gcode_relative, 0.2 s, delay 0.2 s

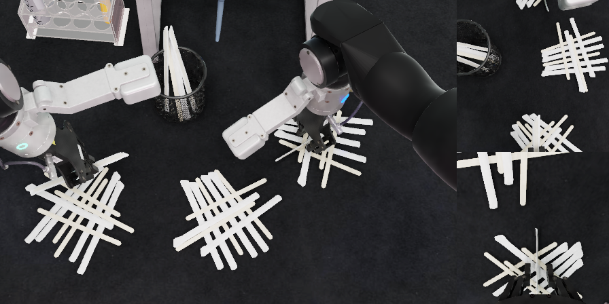R 530 -133 21, 0 0 -100, 84 54 0, 22. L 444 177 114, 10 -25 -96, -94 -33 -1, 7. Camera 164 -1 855, 38 -1 -93, 2 -100 2

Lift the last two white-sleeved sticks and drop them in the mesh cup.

T1 G91 G1 X0.4 Y-0.1 Z-1.3 A-0.3 B0.2 C0.0 S14.9
T2 G91 G1 X0.0 Y0.0 Z0.0 A0.0 B0.0 C0.0 S0.0
